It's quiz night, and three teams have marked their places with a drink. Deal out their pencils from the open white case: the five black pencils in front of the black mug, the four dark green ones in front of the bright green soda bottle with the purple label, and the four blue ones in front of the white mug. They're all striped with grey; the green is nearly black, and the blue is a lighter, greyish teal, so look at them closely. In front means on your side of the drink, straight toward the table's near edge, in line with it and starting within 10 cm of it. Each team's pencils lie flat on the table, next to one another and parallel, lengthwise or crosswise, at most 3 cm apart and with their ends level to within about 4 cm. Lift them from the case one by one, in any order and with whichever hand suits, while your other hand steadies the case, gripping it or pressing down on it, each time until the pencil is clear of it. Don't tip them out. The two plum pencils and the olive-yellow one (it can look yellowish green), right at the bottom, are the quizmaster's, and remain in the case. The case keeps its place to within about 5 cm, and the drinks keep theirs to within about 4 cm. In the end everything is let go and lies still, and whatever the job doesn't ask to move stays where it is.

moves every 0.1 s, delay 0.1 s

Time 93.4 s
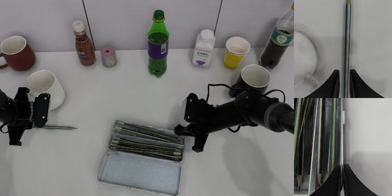C558 R519673337435575512519501598002 L422667341508596528497528404011

L539491490496502501500
L539492492496502502500
L539491493496502502500
L539492494495502502500
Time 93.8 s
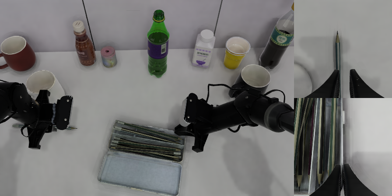C558 R519673337435575512519501598002 L434666337508597522495523403011

L539494494495502502500
L540496493494502502500
L540497493494502502500
L540497493494502502500
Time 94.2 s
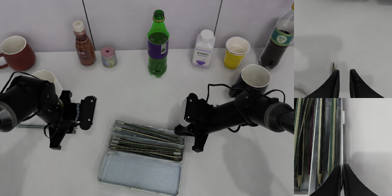C558 R519673337435575512519501598002 L448665335507598516492517402011

L539497492495502502500
L539496492495503502500
L540496493495503502500
L540496493493502503500
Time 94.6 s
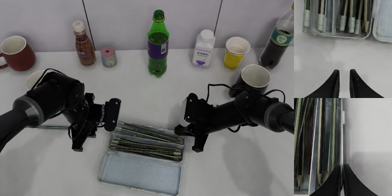C558 R519673337435575512519501598002 L463666332506599508488509401011

L537496493492502504500
L526496494494501503500
L521497494497501502500
L520498495499501500500
